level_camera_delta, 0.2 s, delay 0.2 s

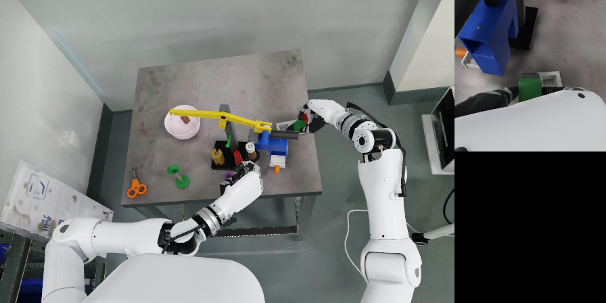R 86 811 491, -77 63 1, -3 -5 100, 24, tips -39 127 189, -45 170 207, -50 121 152, -70 125 143, -91 130 136. L -82 808 347, -5 63 77, 99 -5 11, 24, tips 22 98 202, 22 159 213, 33 118 159, 55 122 155, 77 127 151. Camera 908, -13 88 46, 99 15 0

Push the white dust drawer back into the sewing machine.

R514501484501503525476t500500500i500500500 L555507481517515512505t500501500i500499500
